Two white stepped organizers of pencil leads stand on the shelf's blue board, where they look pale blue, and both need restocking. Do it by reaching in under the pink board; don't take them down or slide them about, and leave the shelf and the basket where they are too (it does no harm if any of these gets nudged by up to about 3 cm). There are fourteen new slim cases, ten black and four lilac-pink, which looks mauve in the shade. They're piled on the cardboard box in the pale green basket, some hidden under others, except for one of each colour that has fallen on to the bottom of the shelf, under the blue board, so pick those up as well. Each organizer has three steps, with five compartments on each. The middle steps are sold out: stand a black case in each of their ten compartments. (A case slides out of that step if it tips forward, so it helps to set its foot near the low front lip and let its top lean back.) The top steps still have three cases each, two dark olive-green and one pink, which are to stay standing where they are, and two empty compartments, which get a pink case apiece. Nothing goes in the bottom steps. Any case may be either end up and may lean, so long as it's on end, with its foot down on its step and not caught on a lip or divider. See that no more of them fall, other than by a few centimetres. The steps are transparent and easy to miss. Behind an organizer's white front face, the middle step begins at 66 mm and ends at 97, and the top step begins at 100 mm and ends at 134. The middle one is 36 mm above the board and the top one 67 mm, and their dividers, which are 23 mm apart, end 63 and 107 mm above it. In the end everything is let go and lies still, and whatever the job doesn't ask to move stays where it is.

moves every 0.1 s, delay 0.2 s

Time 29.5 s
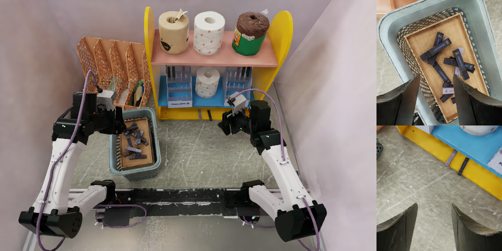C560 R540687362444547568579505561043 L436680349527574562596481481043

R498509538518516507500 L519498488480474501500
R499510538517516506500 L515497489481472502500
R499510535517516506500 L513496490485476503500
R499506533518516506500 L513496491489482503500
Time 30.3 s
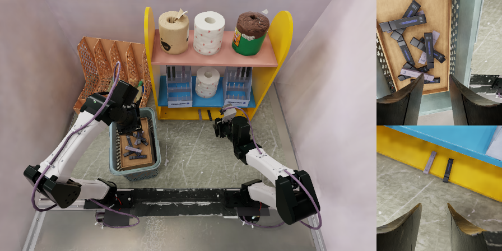C560 R538712375461536585591500542036 L452682344511592538597482517036

R501490522519515509500 L497492501
R501488521519515510500 L497492501
R501490519517513510500 L497492501
R500491517515511509500 L497492501
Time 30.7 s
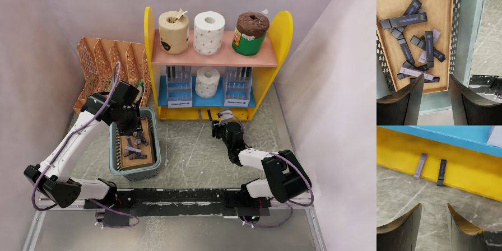C560 R538720379470529591595498532036 L452682343510592538597482519036

R500490514513509508500 L498493501
R499487514510507507500 L498495500
R498486513508505506500 L499498500
R498488513506504504500
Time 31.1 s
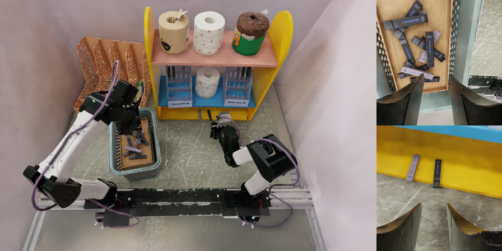C560 R537725382476523594597499524036 L451680344509591539597482519036

R496489513505503504500
R496490514505503503500
R495489516505502503500
R495489516505502503500
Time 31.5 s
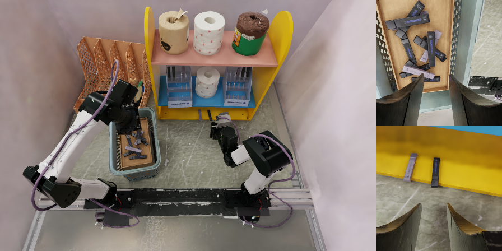C560 R538727382478524595597499523036 L451680344508591539597483519036

R495487515505502503500
R496484513506502504500
R497484511506502504500
R497484510506502504500
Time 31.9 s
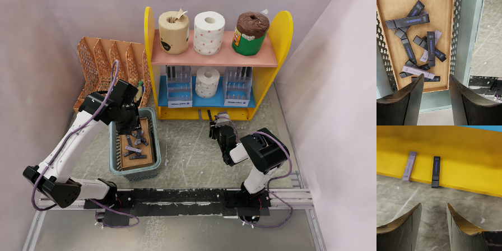C560 R537729384478525594597499523036 L451680344509591539597483519036

R497484510506502504500
R497484510506502504500
R498486509505502503500
R499489507504502502500
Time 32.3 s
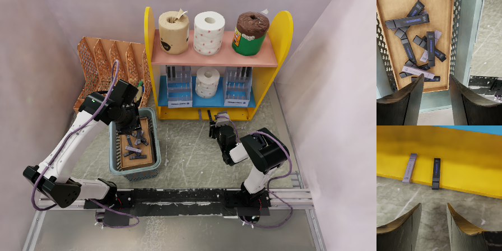C560 R537728384478524595597499523036 L451680344509591539597483519036

R500494503
R500498501
hold
hold
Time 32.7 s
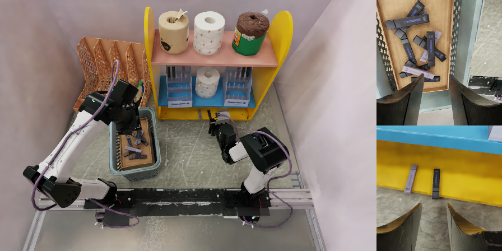C560 R536725387480520596598501521036 L451680344509592539597483519036

hold
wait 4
R498505510
R496508520499501500500
R496507519
